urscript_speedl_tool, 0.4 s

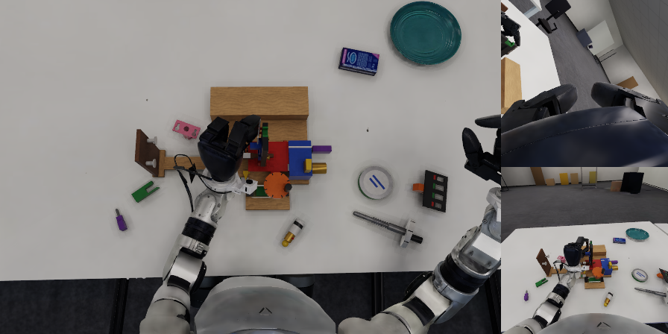R 303 468 162, -80 4 59, 29 -84 45, 14, tips -19 69 118, -18 99 118, -53 46 56. L 8 663 234, 63 5 78, 0 -100 6, 37, tips 9 60 125, 14 113 123, 51 52 62. Camera 832, 0 98 22, 100 0 0

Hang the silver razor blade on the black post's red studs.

speedl(in_tool([0.000, 0.000, 0.000, 0.00, 0.00, 0.00]), a=5) # right
rq_move(203) # right
set_thumb([0.000, 0.000, 0.000]) # right
set_index([0.000, 0.000, 0.000]) # right
set_middle([0.000, 0.000, 0.000]) # right
speedl(in_tool([-0.001, 0.000, -0.002, 0.10, 0.02, 0.11]), a=5) # left
rq_move(194) # left
set_thumb([0.000, 0.000, 0.000]) # left
set_index([0.000, 0.000, 0.000]) # left
set_middle([0.000, 0.000, 0.000]) # left
